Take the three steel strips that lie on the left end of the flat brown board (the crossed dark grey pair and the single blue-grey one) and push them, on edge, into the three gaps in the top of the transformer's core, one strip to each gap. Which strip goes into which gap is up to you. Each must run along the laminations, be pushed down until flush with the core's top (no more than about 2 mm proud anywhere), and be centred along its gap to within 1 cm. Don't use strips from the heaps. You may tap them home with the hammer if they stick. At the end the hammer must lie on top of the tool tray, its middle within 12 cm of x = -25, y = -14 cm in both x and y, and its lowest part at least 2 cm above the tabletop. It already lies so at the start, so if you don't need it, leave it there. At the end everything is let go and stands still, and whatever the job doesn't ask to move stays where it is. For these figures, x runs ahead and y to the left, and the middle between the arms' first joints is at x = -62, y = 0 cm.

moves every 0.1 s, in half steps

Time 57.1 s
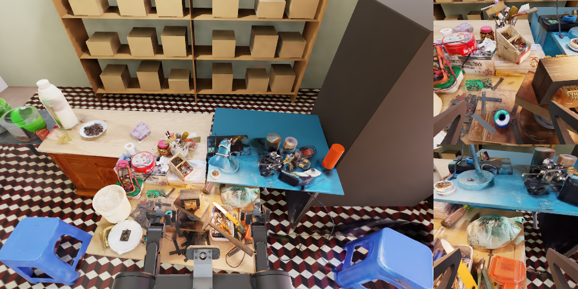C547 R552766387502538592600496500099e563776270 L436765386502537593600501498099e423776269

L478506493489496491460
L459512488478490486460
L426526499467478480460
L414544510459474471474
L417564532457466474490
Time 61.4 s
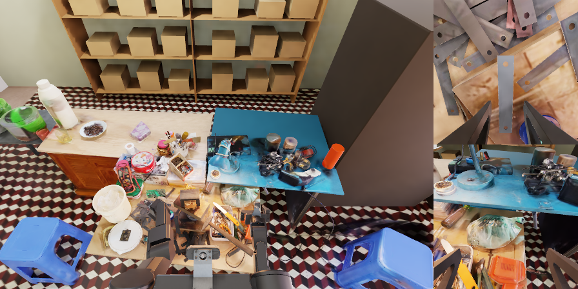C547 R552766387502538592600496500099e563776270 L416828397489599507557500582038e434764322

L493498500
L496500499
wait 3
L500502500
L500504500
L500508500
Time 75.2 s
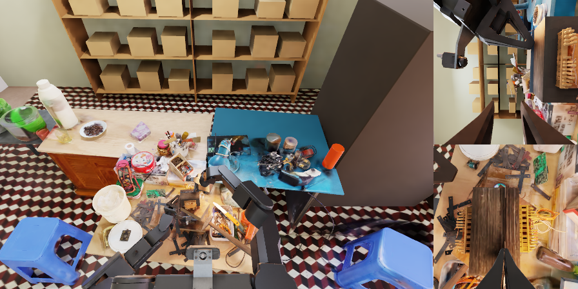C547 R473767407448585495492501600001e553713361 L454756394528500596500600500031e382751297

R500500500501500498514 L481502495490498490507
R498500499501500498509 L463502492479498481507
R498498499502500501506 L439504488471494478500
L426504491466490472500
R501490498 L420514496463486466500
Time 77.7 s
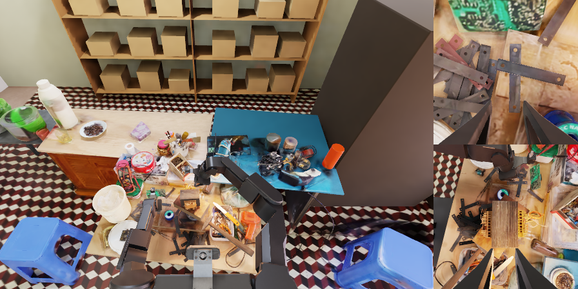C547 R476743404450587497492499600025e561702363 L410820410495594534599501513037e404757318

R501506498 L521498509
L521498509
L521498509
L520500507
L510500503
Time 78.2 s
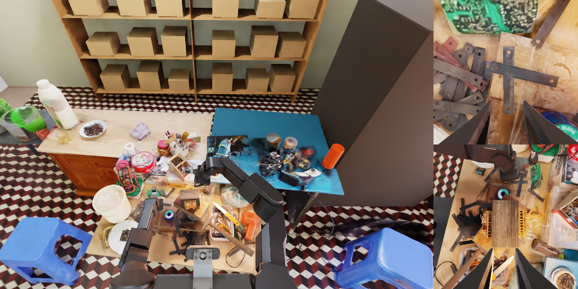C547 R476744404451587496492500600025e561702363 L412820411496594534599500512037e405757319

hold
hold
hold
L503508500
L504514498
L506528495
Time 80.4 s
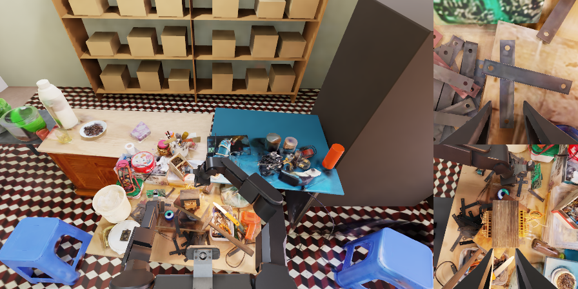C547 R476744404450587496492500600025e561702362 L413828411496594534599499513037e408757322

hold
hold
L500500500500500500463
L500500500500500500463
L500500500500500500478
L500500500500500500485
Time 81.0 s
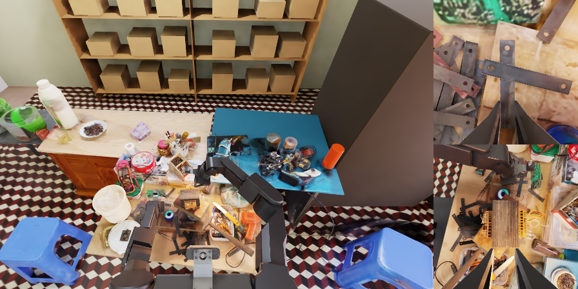C547 R476744404450587496492500600025e561702362 L413828411496594534599499513016e409757321

L500500500500500500485
L500500500500500500485
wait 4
L503496487500488500490
L503492472498476499490
L518492451500462497490
L522498431500450497490
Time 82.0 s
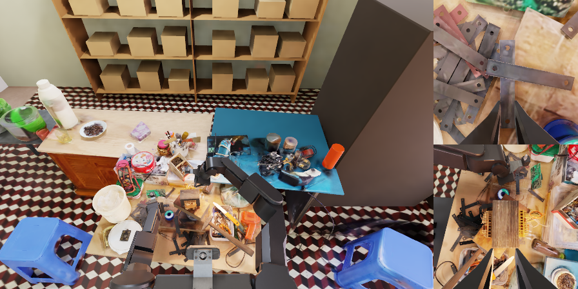C547 R476744404450587496492500600025e561702362 L411827404486594530593502537016e411761316

L531500430504448495490
L529498436507448498490
L520496455507462498490
L516502469505476496490
L501500486503486500490
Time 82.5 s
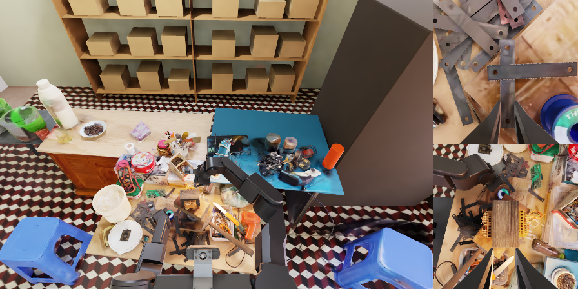C547 R476744404450587496492500600025e561702362 L416828391477594526575500566016e421769306

L499500494
hold
hold
L498498496
hold
hold
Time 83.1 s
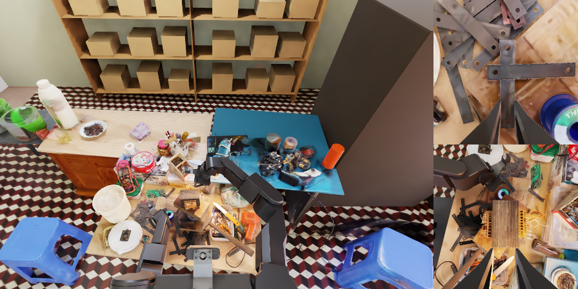C547 R476744404450587496492500600025e561702362 L416827391477594526574499567016e422770306

L500504497
hold
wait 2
L500500500500500500517
L500500500500500500517
L500500500500500500515
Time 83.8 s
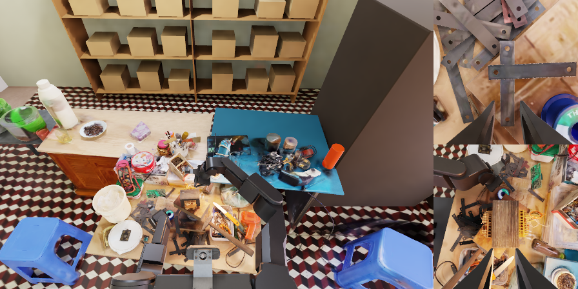C547 R476744404450587496492500600025e561702362 L416827391477594526574499567030e422770306

hold
hold
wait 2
L500494500496516499507
L500490500494530498507
L486476505493550502505
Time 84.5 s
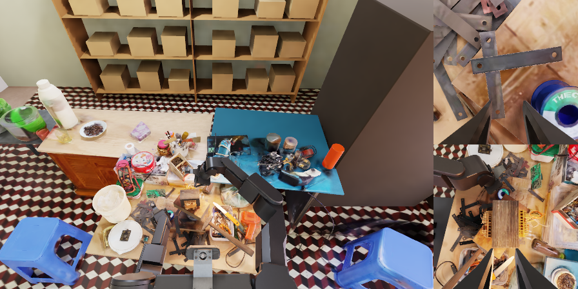C547 R476744404450587496492500600025e561702362 L421827391486596526584498554037e419769305

L468466503492564504500
L462462511496566505500
L469466514498566503500
L477474520498568503500
L471474531502568504500
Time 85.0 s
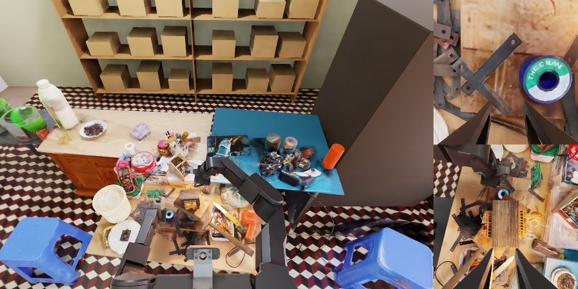C547 R476744404450587496492500600025e561702362 L420821394506596526600496492038e401761306

L462482536505566504500
L457496527505564504500
L457508520502562504500
L456510522505562504500
L455506519504544505500
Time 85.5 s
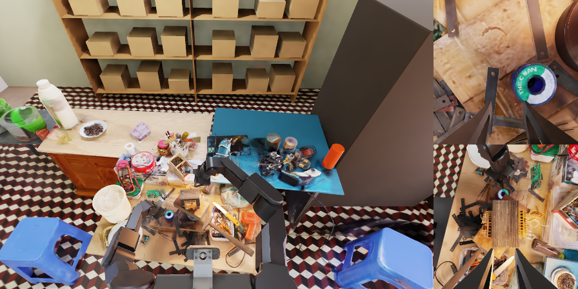C547 R476744404450587496492500600025e561702362 L420819402526593526576497435038e392748319

L450506510500524507500
L458508498500512507500
L463508492495500506500
L469502494
L471500495
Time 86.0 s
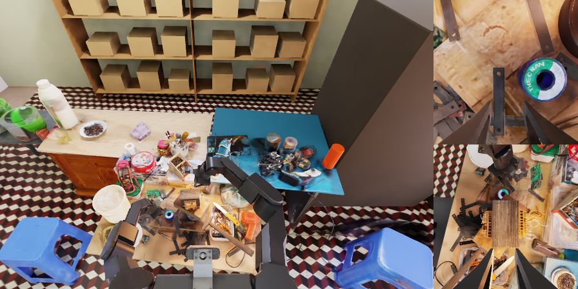C547 R476744404450587496492500600025e561702362 L418821403527593524570498429038e392744324

L472498497
L472498497
L476498499
L487498500
hold
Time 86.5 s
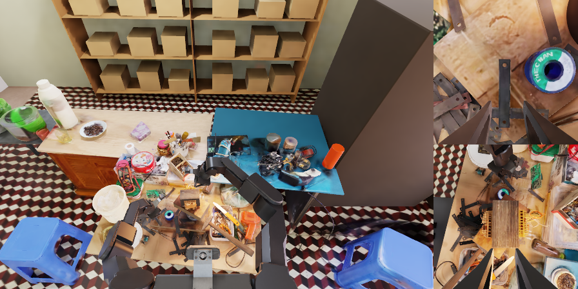C547 R476744404450587496492500600025e561702362 L415821402525594523571499429038e391743324

hold
hold
L499506502
L499512502
L498526499
L505538496500500500500
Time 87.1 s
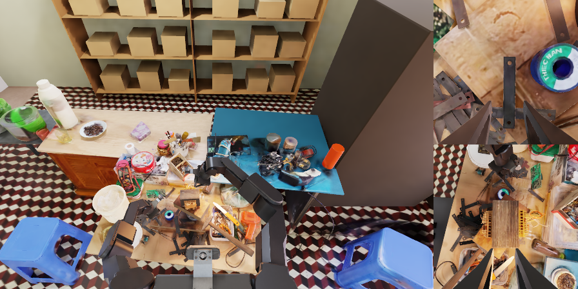C547 R476744404450587496492500600025e561702362 L412823403524594525571501429038e391742325

L509534494
L522528497
L529516502
L528508503
L524504501
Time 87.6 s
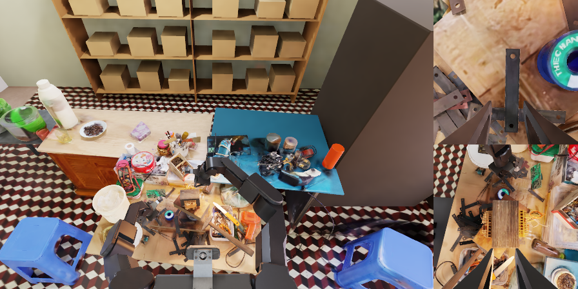C547 R476744404450587496492500600025e561702362 L411827402523594524571500430038e392742326

L524504501
L526504502
L526504502
L522504501
L512502501
hold
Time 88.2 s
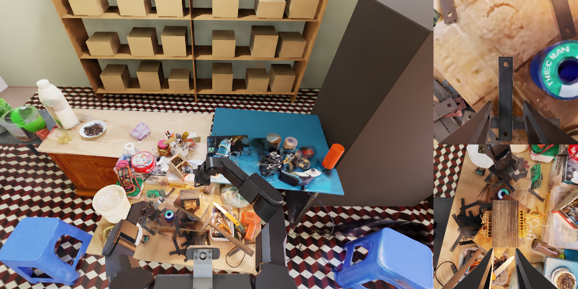C547 R476744404450587496492500600025e561702362 L414827402525594524571500429038e393743326

hold
hold
L500504500
L501506498
L501506498
L503506500
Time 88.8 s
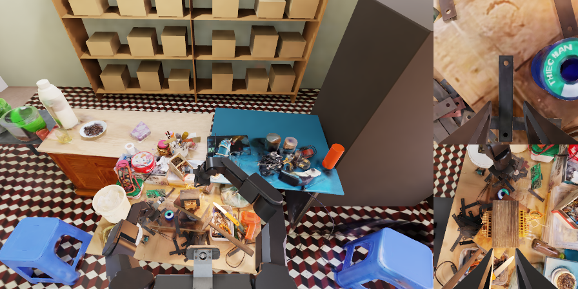C547 R476744404450587496492500600025e561702362 L414828402525594524571500429038e394743327

L501508498
L503508500
L503510500
L500500500
L500500500
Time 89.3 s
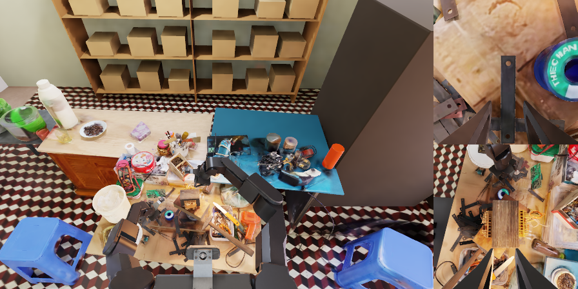C547 R476744404450587496492500600025e561702362 L413828403525594524571500429038e394742328

hold
hold
L502500501501500498463
L502500501501500498463
L500500500500500500477
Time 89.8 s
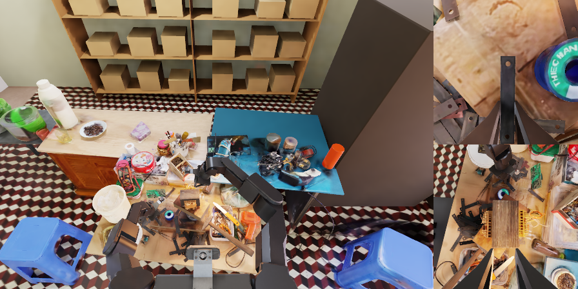C547 R476744404450587496492500600025e561702362 L413828403525594525571500429016e394742327

L500500500500500500485
L500500500500500500485
L500500500500500500485
L500500500
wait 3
L497486500
L496472502
L492452504513506500490
L483442502524510498490
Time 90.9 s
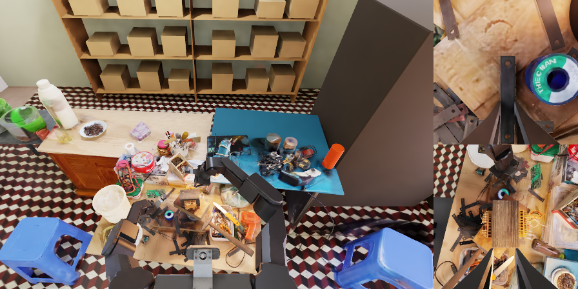C547 R476744404450587496492500600025e561702362 L417823404526593527568502426016e392742325

L466424492532516501490
L466404492538520504490
L484382495546524502490
L496374492549524505490
L508376483550524508490
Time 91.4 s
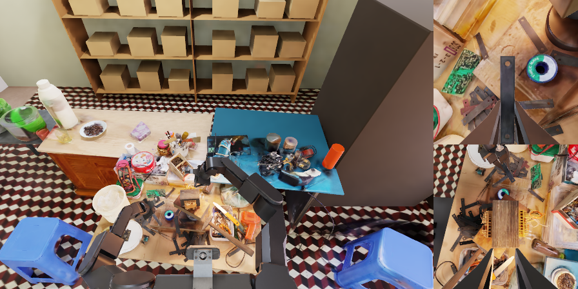C547 R476744404450587496492500600025e561702362 L413804402531582549556526421016e378740310

L516376479550526510490
L529378479550524513490
L536378480550520513490
L554386476550520513490
L559392475549518515490
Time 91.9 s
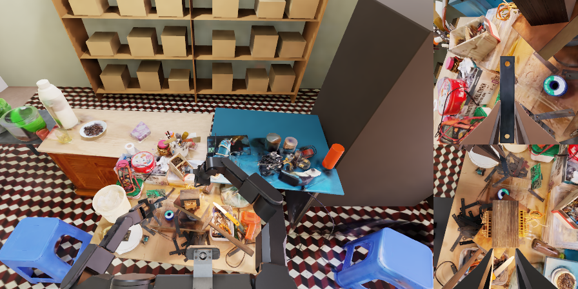C547 R476744404450587496492500600025e561702362 L421778399533559574537564433016e369736296

R495496496e499488502 L574404476546518515490
R489492494e498488503 L580410481549514518490
R487490490 L597426486548512516490
R483482489 L619448485543514516490
R486496489 L632470492542512514490
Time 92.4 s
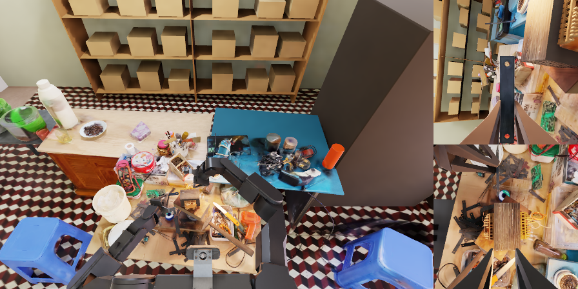C547 R474744403450587496493501600025e561702363 L442758397532525591513594469016e374743296

R489510494 L623474504542508514490
R494522495 L604486512536504512490
R495526496 L585496520531502511490
R495532494 L553512520520498510490
R495530494 L535516517512498507490
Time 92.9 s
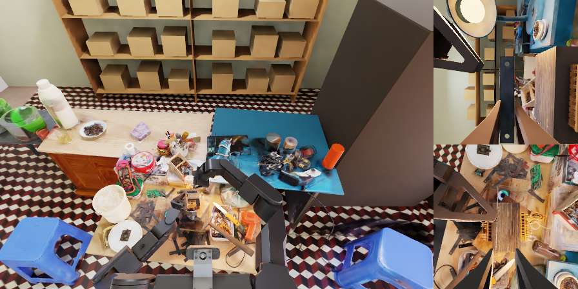C547 R474746403450586497493499600025e561703362 L464755400533501594501600498016e389754304

R495520494 L513504510508498503490
R492512494 L502502504
R494508495 L498496503
R492510494 L499498502
R492508494 L499496502
R492508494 L499496502
R492508494 L499496502
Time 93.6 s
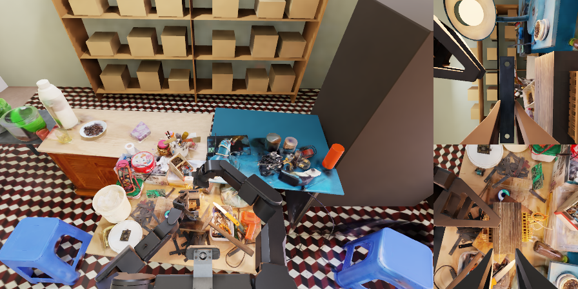C547 R474748402450587497493500600025e560704362 L465756401532500595500600500016e390755305

R497506498
L499496502
hold
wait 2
R500510497
R500516493
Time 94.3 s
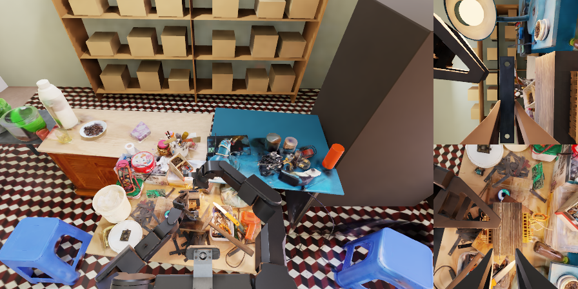C547 R473749402450587497493500600025e560704362 L465756401532500595500600500016e390755305

R500520490
R500516490
R501510496500500500495
R502510497500500500495
R501514498
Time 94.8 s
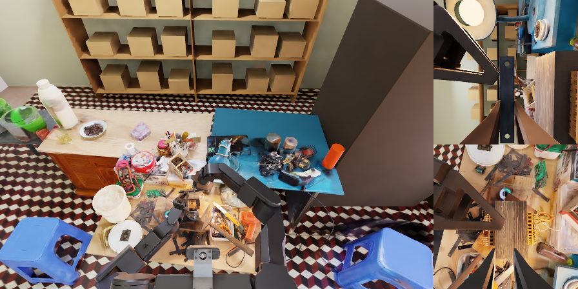C547 R473753401450587496493500600020e560707362 L465756401532500595500600500016e390755305

R501516498
R501508498
hold
hold
hold
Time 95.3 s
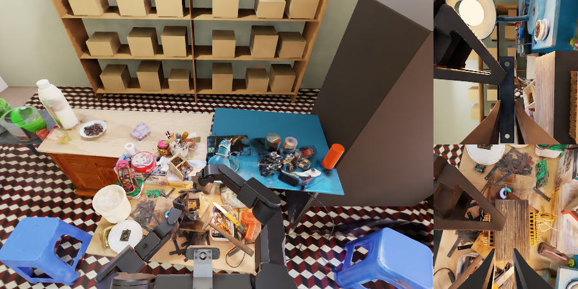C547 R473755401450587496493500600020e560708362 L465756401532500595500600500016e390755305

R502500501500500500480
R500498500500500500480
R502500501500500500494
hold
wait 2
L500500500500500500517
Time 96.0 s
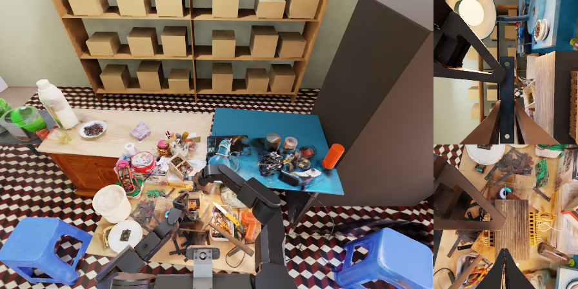C547 R473755401450587496493500600001e560708362 L465756401532500595500600500017e390755305

L500500500500500500517
L500500500500500500515
hold
hold
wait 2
R501502508500500503500 L497502490
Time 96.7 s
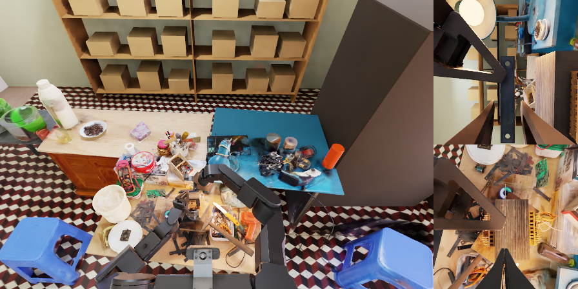C547 R473755401450586496492500600001e560708362 L465756401532500595500600500031e390755304

R501506516 L493502482
R505518524499504504500 L479504471499498502500
R500524523498502506500 L462508464499496502500
R501530516 L444510467499494504500
R500536510 L434508477499492504500
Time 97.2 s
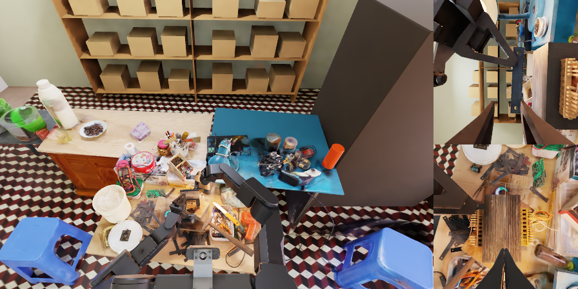C547 R474760405447585496492500600001e558708362 L461756395530499595501600501031e387754300

R497530500 L448502486500494503500
R497522498 L461504488
R497512498 L475506493
R497506498 L479506494
R494504498 L482504497
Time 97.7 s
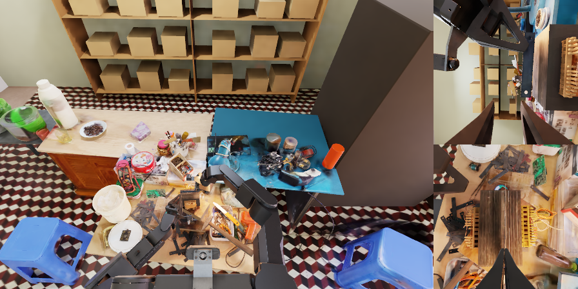C547 R474763406447585496493500600001e557710362 L457756394529498596501600501031e384753297

R495504496 L482506497
R495504496 L482504497
R495504496 L482504497
R497502498 L488504496
L495502496
hold
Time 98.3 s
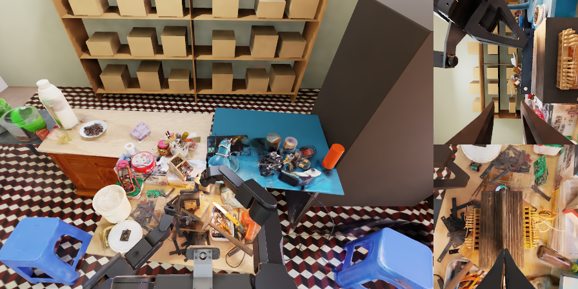C547 R474764405447585496493501600001e556710362 L455756394528499596500600501031e383752296

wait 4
R499500502
R499502502
R497506500
R497512500
R498510499
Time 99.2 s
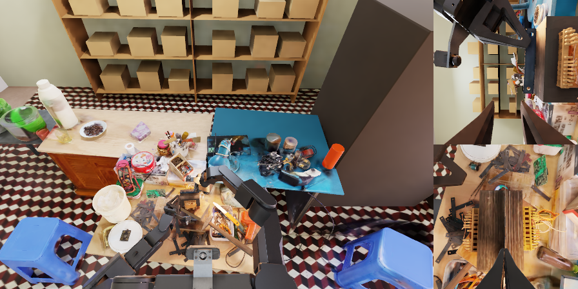C547 R474765405447585496493500600001e556711362 L454756394528499596500600501031e383752296

R500506500
hold
hold
R500502500500498497500
R500504500
R497504500501500496500
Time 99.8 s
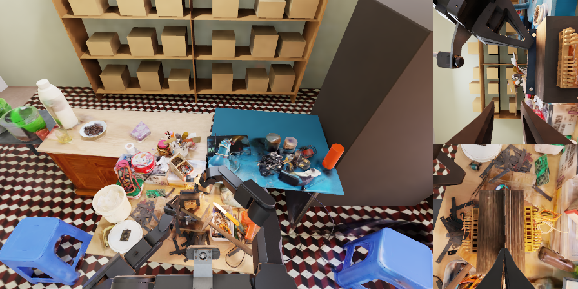C547 R473766405447585495492501600001e555711362 L454756394528499596500600501031e383752296

R502506501
hold
hold
hold
hold
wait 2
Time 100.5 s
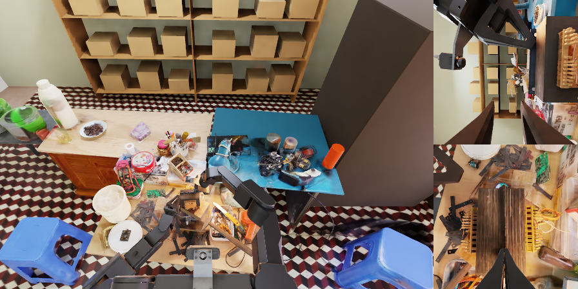C547 R473767405449586495493501600001e554711362 L454756394528499596500600501031e382752296

hold
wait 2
R500500500501500498514 L485502496490498490507
R500500500500500500509 L468502493479494479507
R498498499500498500506 L447502487471490473505
L438502485467486464500
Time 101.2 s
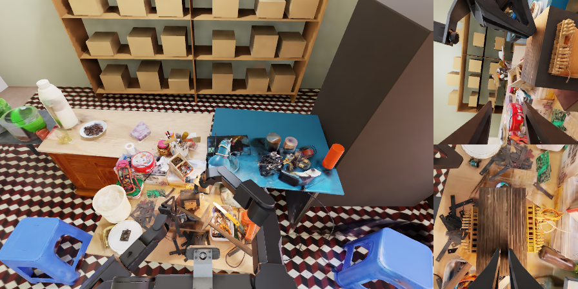C547 R473767405449586495492501600010e554711362 L447759392525514596520596481038e380750292

R499488502 L431508485465480460500
R502478501 L428516485460476457500
R502464501502500501516 L430528489462472458500
R500454503503500502516 L429532494465468460500
R505436504503500502510 L436550494462464458500
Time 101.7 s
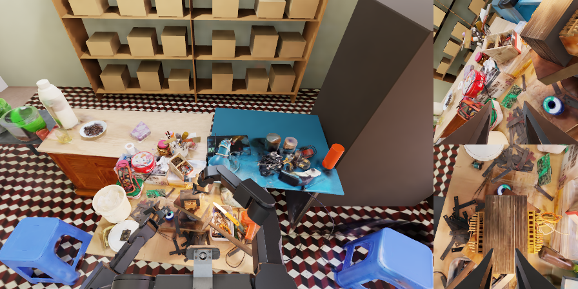C547 R472762404450587494491502600024e555709362 L430766388514542590563567459038e377749283

R514426505 L438560498462460461500
R516418505 L450572502463456459500
R514416501505502504500 L465578503464454458500
R511434499 L475586503466450459500
R510450497 L476588505466448462500
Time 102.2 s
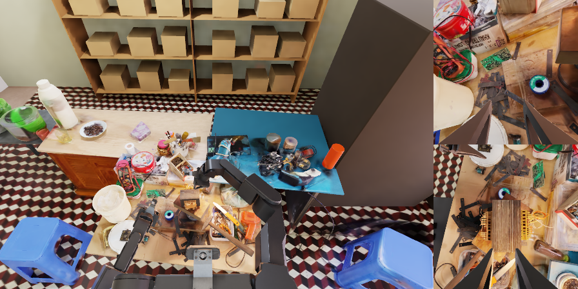C547 R475748403451587495492501600025e560703363 L416782387498567574593528478038e385757281

R507470500 L490590507468446463500
R506480505 L492586514470444467500
R506486505 L503582520474442468500
R506486505 L505586519473440472500
R508486506 L518592516474438475500
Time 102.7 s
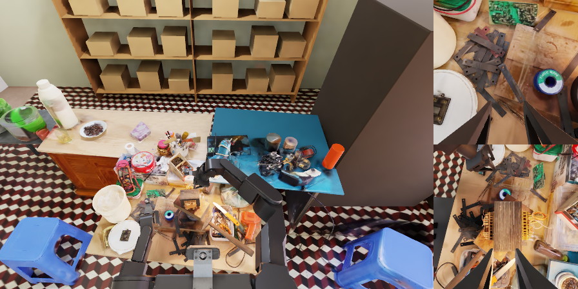C547 R475746403451587495492501600025e560702363 L411803388484585549596503527038e405768289

R508486506 L523590520474436478500
R506488505 L532580517477446480500
R502492501 L532570517481454485500
R500496500 L527554511486466492500
L528542509489478494500
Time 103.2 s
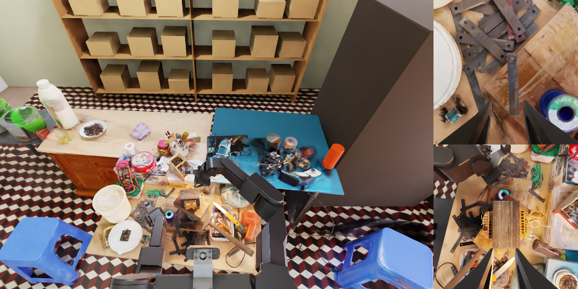C547 R475745403450586496492500600025e561702363 L413818390476593528575500566038e422771302

L526522505494490495500
L524510505
L520502507
L520502507
L521502509
L521502509
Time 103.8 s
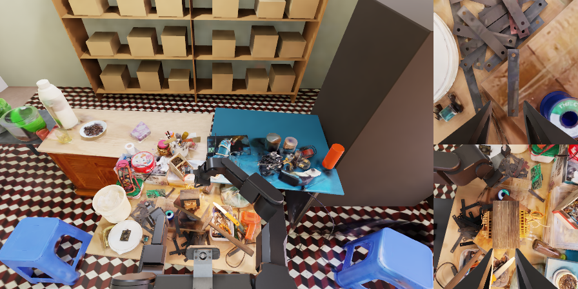C547 R476745403450586496493500600025e561702363 L414820390476594525573500568038e424771304

L518500506
L510500503
hold
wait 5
L500508500
L503514500
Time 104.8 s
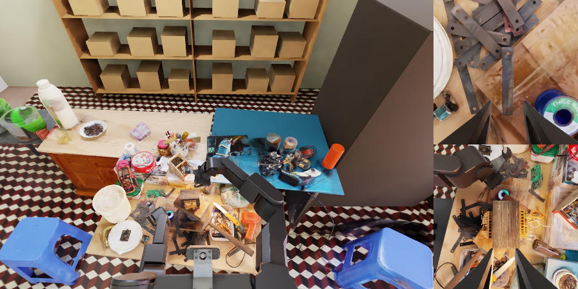C547 R476745403450586496493500600025e561702363 L415821391476594525574500568038e425771305

L504528498
L501536498
L501532496497496498500
L501524496
L503512500
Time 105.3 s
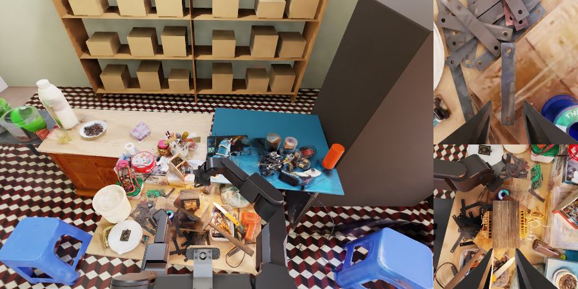C547 R476745403450586496493500600025e561702363 L416827391475594524573501568038e427771305

L501504498
hold
hold
L498504499
L498506499
L500508497
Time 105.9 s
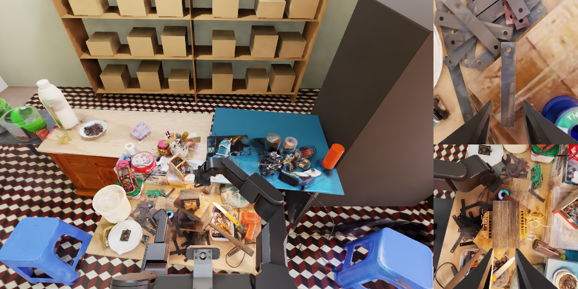C547 R476745403450586496493500600025e561702363 L416827391476594524573501569038e427771306

L500508497
L501508498
L501508498
L502508497
L502510497
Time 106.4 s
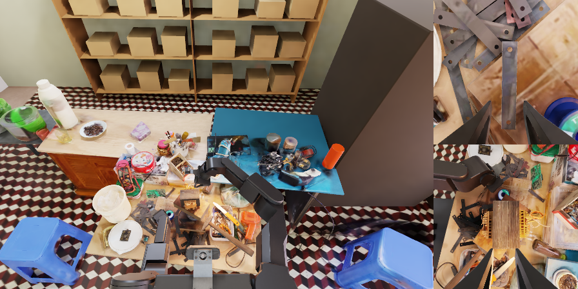C547 R476745403450586496493500600025e561702363 L415828391475594525573501569038e427771306

L500500500
L500500500500500500500
hold
hold
L501502498500500500463
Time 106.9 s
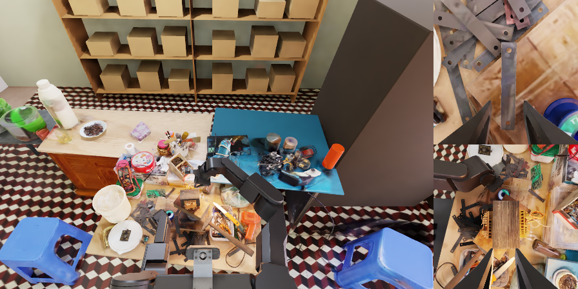C547 R476745403450586496493500600025e561702363 L415828391476594525573501569031e427771306

L500502500500500500463
L501502498500500500477
L501500498500500500485
L501500498500500500485
L501500498500500500485
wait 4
L506492495
L511486489
